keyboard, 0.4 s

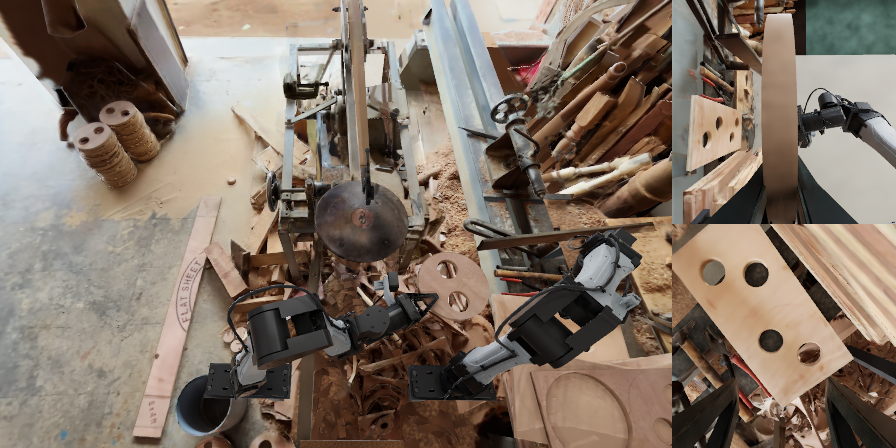R 587 854 251, 24 95 -21, -67 0 -75, 62. L 236 828 259, 90 2 44, 2 -100 1, 15. Camera 923, 1 87 49, 100 -1 0

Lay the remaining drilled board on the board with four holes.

R> a14 f48 w4 i1 e6 j1 L> x15
